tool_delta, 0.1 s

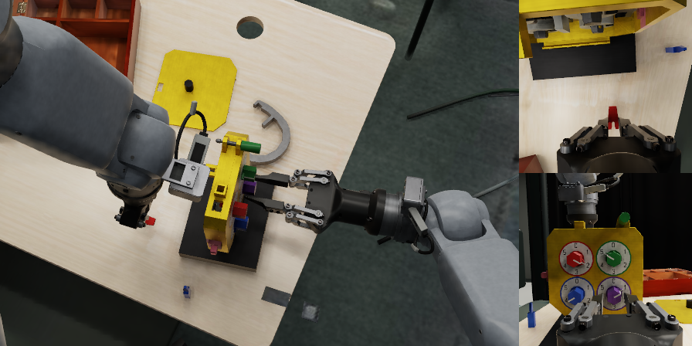R -8 935 367, -98 -1 20, 20 0 98, 31. L -179 979 338, -13 99 3, -26 0 -97, 15. Camera 1015, 0 92 39, 100 0 0

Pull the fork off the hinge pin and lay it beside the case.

R500500500500500500501 L499500504500499501485
